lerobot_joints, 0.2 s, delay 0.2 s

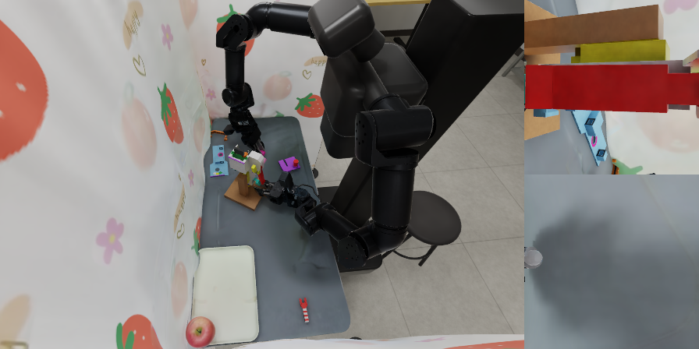R joints -90 -24 159 -88 164 25 -23, 257 -177 44, -41 24 -88, -51 -86 0, 23. L joints 3 37 -69 -90 20 -23 28, 283 28 56, 81 -53 -26, -55 -83 -1, 25. Camera 323 575 956, -5 -56 -83, -100 10 0
{"right_j1.pos": -90.3, "right_j2.pos": -24.2, "right_j3.pos": 158.9, "right_j4.pos": -87.8, "right_j5.pos": 164.1, "right_j6.pos": 25.4, "right_j7.pos": -23.1, "right_grip.pos": 21, "left_j1.pos": 2.7, "left_j2.pos": 37.4, "left_j3.pos": -68.7, "left_j4.pos": -89.7, "left_j5.pos": 19.8, "left_j6.pos": -22.7, "left_j7.pos": 28.1, "left_grip.pos": 23}

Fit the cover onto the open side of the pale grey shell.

{"right_j1.pos": -87.4, "right_j2.pos": -21.8, "right_j3.pos": 159.3, "right_j4.pos": -82.9, "right_j5.pos": 163.5, "right_j6.pos": 28.0, "right_j7.pos": -22.3, "right_grip.pos": 0, "left_j1.pos": 2.7, "left_j2.pos": 37.4, "left_j3.pos": -68.7, "left_j4.pos": -89.7, "left_j5.pos": 19.8, "left_j6.pos": -22.7, "left_j7.pos": 28.1, "left_grip.pos": 23}
